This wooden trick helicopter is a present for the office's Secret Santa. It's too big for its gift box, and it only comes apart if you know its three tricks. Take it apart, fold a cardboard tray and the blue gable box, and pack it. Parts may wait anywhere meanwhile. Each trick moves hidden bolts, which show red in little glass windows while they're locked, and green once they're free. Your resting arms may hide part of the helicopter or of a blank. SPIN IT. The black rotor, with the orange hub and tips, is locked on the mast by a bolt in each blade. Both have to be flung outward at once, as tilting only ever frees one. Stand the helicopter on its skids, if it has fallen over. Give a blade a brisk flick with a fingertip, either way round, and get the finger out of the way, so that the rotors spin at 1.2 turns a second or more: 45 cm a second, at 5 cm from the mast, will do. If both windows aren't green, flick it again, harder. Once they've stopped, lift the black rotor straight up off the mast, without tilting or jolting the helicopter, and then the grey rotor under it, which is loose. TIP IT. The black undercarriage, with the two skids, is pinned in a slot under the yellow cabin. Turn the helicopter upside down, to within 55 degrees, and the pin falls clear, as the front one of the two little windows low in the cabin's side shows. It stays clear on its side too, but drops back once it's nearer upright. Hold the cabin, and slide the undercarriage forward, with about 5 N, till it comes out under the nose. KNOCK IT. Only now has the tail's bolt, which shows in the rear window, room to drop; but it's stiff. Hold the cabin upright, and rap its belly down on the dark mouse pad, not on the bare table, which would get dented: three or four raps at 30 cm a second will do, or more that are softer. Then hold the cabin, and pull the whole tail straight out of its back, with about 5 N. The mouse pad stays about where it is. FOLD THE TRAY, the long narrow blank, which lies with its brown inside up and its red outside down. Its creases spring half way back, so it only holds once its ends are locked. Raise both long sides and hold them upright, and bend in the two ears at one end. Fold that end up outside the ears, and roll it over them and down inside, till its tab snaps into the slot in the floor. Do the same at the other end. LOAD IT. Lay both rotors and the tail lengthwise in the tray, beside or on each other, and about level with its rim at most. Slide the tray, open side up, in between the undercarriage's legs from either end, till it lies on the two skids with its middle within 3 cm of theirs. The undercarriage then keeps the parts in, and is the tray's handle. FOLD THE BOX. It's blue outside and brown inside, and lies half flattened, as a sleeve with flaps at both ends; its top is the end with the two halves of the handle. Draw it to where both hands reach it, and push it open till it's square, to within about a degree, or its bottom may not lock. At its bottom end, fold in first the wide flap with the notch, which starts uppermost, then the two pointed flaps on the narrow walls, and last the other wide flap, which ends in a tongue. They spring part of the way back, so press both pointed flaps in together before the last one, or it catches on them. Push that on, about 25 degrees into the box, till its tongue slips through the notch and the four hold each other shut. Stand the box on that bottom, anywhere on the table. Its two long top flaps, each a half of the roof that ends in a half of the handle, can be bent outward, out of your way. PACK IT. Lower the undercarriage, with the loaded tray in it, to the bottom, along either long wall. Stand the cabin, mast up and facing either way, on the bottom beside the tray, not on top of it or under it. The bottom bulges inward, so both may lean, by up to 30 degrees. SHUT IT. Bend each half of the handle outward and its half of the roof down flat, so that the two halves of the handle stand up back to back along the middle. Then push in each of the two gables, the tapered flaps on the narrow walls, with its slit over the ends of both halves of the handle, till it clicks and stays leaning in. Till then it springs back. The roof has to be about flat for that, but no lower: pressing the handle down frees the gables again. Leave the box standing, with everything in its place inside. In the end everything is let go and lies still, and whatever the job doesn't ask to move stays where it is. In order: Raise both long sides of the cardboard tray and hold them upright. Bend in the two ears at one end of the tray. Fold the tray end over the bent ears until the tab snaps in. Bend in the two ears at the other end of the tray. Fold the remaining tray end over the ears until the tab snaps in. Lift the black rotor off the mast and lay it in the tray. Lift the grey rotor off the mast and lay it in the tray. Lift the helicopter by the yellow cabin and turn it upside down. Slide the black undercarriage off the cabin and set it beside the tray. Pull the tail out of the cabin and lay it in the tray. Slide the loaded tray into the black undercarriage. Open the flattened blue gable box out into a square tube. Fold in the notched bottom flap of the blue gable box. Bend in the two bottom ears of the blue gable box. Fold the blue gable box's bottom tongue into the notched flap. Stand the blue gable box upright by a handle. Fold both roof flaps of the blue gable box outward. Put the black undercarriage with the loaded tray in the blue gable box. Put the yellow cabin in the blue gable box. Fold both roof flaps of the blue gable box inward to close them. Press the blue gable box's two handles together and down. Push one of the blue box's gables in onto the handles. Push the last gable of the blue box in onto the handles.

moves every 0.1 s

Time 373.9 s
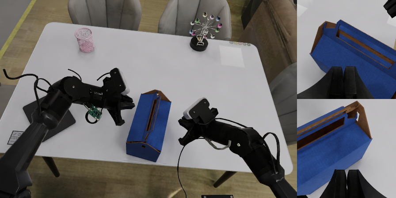C559 R541650322454571553574498567000 L496642331570567524533500405000

R520486464500499503500 L496488496
R509492476499499503500 L498496497
R502496485499499503500 L499498498
R498498490499499503500 L500497498
